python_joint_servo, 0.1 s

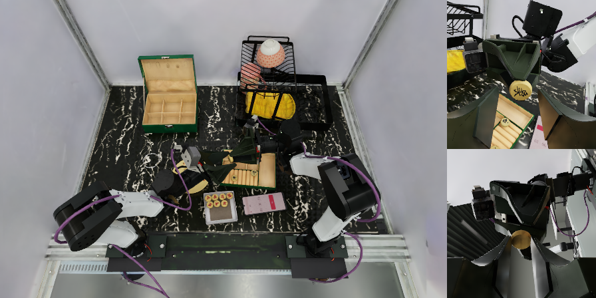R joints 22 95 41 58 -75 107, 231 -26 234, -12 99 1, -23 -2 -97, 25. L joints -50 80 19 79 9 -16, 222 -10 231, 49 -82 29, -87 -45 21, 49. Camera -163 -6 950, 51 1 -86, 0 -100 -1
right.servo_j([0.385, 1.659, 0.711, 1.017, -1.302, 1.873])
right.gripper.move(0.025)
left.servo_j([-0.872, 1.401, 0.333, 1.373, 0.156, -0.277])
left.gripper.move(0.049)

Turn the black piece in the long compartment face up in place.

right.gripper.move(0.014)
left.servo_j([-0.874, 1.406, 0.331, 1.412, 0.152, -0.280])
left.gripper.move(0.048)
